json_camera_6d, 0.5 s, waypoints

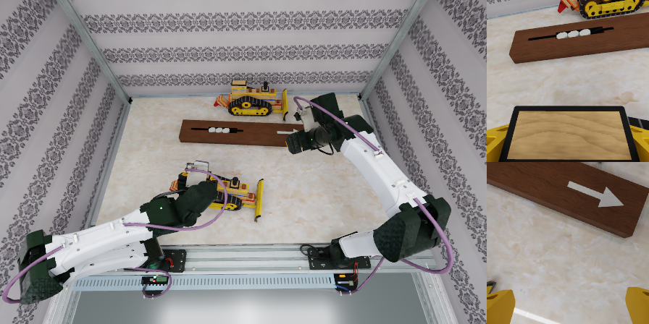R 201 -71 779, -16 1 99, 94 -31 16, 77. L -138 49 756, 5 -52 86, 99 16 4, 63. Camera 848, -1 -49 -87
{"right": {"position": [0.201, -0.071, 0.779], "rotation": [-0.309, -0.950, -0.038, 0.937, -0.311, 0.158], "gripper": 0.077}, "left": {"position": [-0.138, 0.049, 0.756], "rotation": [0.152, -0.842, -0.517, 0.987, 0.157, 0.036], "gripper": 0.063}}

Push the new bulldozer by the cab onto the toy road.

{"right": {"position": [0.200, -0.071, 0.778], "rotation": [-0.310, -0.950, -0.039, 0.937, -0.312, 0.159], "gripper": 0.078}, "left": {"position": [-0.134, 0.031, 0.729], "rotation": [0.083, -0.822, -0.564, 0.993, 0.116, -0.023], "gripper": 0.022}}
